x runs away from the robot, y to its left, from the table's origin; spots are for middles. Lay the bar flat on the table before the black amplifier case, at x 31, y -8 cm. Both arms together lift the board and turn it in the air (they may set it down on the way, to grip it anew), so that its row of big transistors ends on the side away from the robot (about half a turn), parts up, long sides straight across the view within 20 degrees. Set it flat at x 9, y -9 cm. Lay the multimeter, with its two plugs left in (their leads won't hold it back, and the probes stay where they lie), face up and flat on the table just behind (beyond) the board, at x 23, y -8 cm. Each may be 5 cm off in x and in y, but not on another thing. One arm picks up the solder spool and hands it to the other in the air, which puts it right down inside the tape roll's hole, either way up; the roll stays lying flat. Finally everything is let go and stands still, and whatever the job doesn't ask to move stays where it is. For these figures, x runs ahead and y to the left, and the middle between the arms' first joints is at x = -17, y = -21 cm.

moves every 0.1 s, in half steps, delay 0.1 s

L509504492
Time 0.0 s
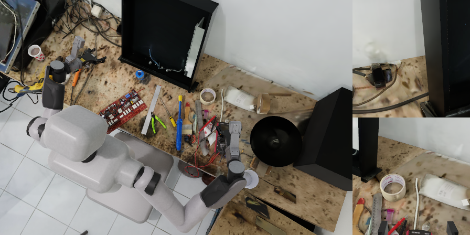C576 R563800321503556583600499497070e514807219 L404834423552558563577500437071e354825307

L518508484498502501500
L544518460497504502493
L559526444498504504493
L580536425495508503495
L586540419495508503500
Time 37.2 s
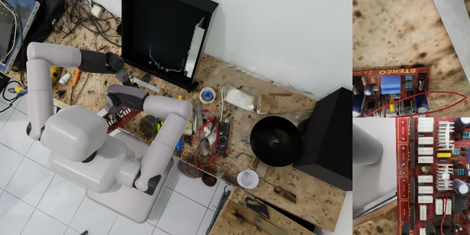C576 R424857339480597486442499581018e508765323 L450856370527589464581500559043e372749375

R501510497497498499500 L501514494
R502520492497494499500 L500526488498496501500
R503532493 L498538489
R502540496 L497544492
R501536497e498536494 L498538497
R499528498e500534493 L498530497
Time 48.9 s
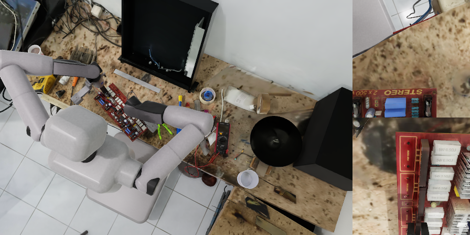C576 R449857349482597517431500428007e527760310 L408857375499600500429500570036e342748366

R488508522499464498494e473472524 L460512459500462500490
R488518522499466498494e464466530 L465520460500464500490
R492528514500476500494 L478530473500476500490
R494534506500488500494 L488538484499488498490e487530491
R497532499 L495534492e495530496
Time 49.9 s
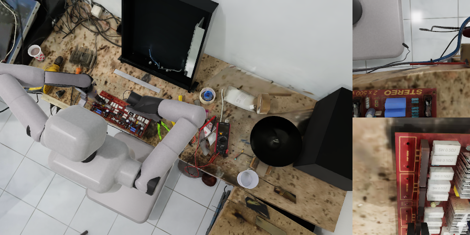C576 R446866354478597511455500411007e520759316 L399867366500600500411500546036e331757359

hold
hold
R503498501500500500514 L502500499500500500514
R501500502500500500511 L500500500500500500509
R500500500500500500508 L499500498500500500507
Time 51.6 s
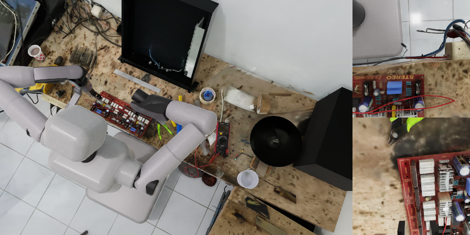C576 R461849348484598508442497419038e529746306 L397848367499600499411500546044e325753352

R587486476495524489522 L497482518
R588492470496526490510 L495484518
R591492468496526490500e526468448 L495486518
R600494463495530489500e526468443 L493488519502496499500
R611492465498532485500 L491488520
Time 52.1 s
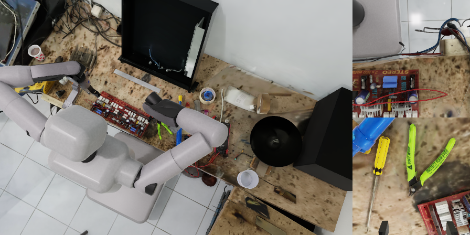C576 R483847340495600506425500434069e537739294 L396845370499600499411500545044e323753351

R616494459496534486500 L492488521
R617494456496534486500 L492488521
R620496457498536485500 L492488521
R619498455500536486500e535530409 L492490521e499490498
R619498455502536485500e533542403 L492490521502496499500e499488498
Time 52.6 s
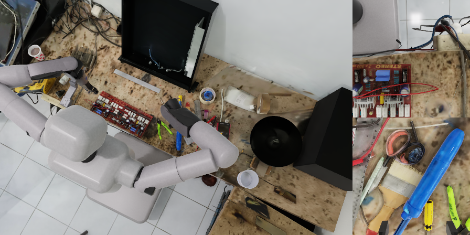C576 R513846330511599502409511460069e544736276 L393843374500600499410500544044e322753349

R613502454501538487500 L490490521
R614502456501536487500 L491492520
R620500457504536483500e510546415 L490492518
R620502457505536482500e507556415 L490492518
R613510454506536487500 L491492520500498500500
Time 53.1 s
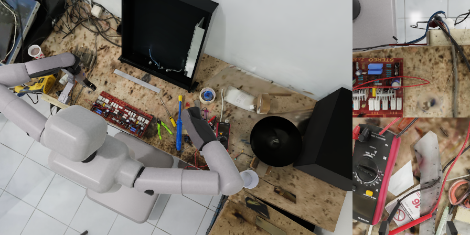C576 R544845319526597499404526490069e549745255 L391841378500600500410500543044e322752348

R599512458505532490500 L493494519
R586514464505526490500 L494494516
R553520478503516493500 L498494511
R523526488501508497500e501520494 L501494509
R507516496e502518499 L502496506
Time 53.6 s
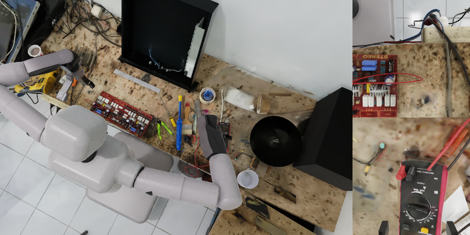C576 R564849311534594496407534511069e548752244 L389841380500600499410500543044e322751348

R501510494 L500496504
R501504497 L500496504
L500496504
hold
hold
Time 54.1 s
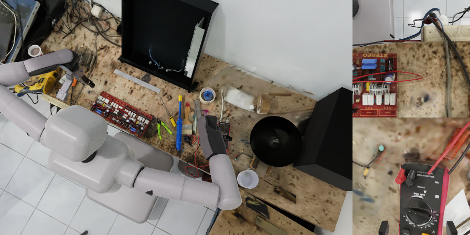C576 R564851311534594496407534512069e549754244 L389840381500600500410500543044e321751348

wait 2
R499508498
R496516498
R496528498
R498536497
R500532496
R498526497
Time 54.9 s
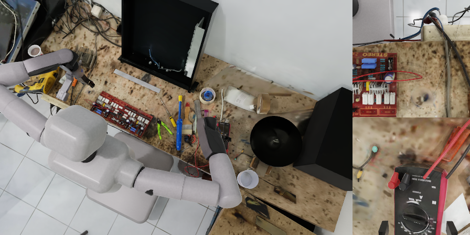C576 R564856311534594496407534512069e549755246 L389840381500600500410500543044e321751348

R499520498
R499516498
R499508498
Re501510497
Re501510497
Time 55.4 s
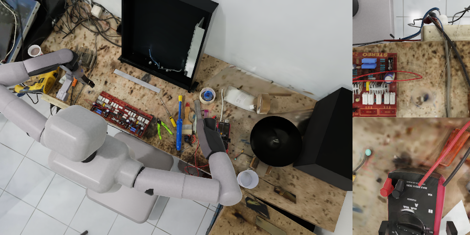C576 R564860311534594496407534512069e549755248 L389840381500600500410500543044e321751348

hold
hold
hold
R500504500
R500506500
R500506500
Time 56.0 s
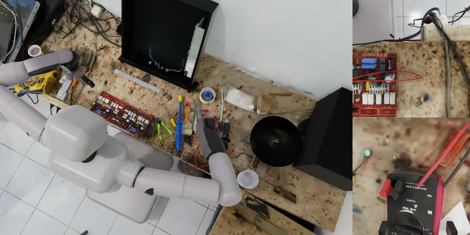C576 R564860310534594496407534512069e549756248 L389840381500600500410500543044e321751348

R500508500
R498510501
R498508501
R498508501
R500508500
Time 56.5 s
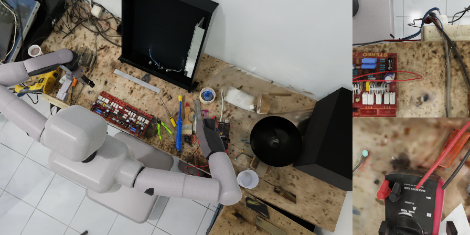C576 R564862310534594496407534512069e549756248 L389840381500600500410500543044e321751348

R499508498
R499508498
R498510501
R498508501
R494510499
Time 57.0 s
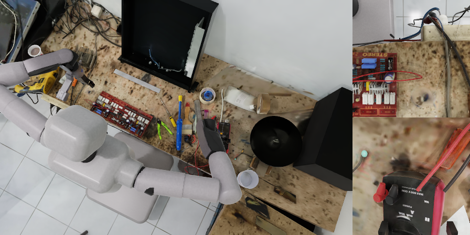C576 R565863311535594496407535512070e549757249 L389840381500600500410500543044e321751348

R500500500
R500500500500500500500
R500500500
hold
R497494499
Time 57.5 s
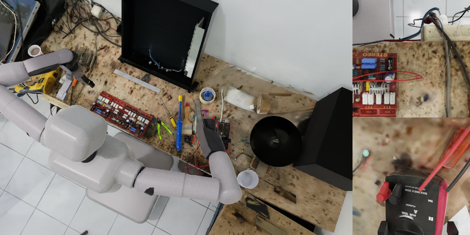C576 R565863311535594496407535512071e549757249 L389840381500600500410500543044e321751348

R497490499
R496492500500500500470
R497496502500500500470
R498498501500500500481
R501500502500500500483
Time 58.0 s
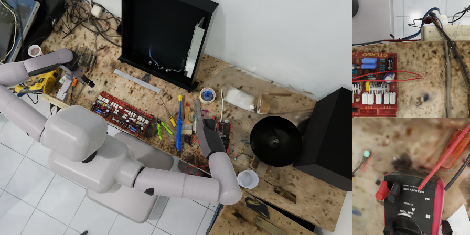C576 R565862310535594496407535512058e549756248 L389840381500600500410500543044e321751348

R501500502500500500483
R501498502500500500483
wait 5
R500488500
R500476500
R494452506503498501490
R488436510503496501490
R462434529501488502490
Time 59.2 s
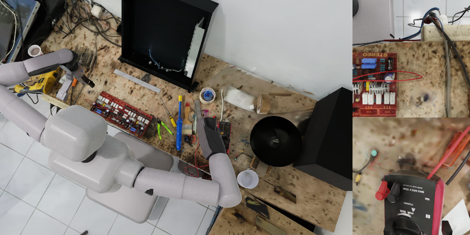C576 R564855310534594495407535511058e549755247 L389840381500600500410500543044e321751348

R435440544502480503490
R413456558502472503490
R406470560500470504490
R399480562500468504490
R400486563501468502490
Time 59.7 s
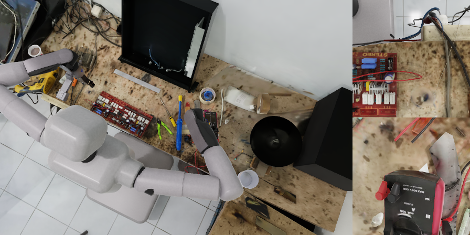C576 R545844321531595501405531493058e549751254 L389840381500600500410500543044e321751348

R398490560501468502490
R397494558499468503490
R397496558499468503490
R396498559501468502490
R397500558501468502490
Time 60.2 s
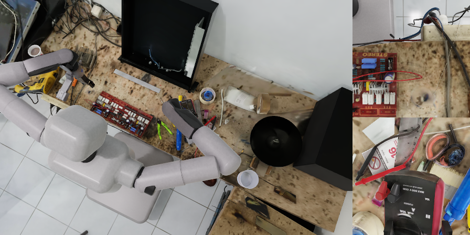C576 R520842336527596509410529467058e546746275 L389840381500600500410500543044e321751348

R396500557501470502490e456480599
R397500558500470500490e448480597
R401500561502468499490
R398502560502468499490
R396504557502470499490
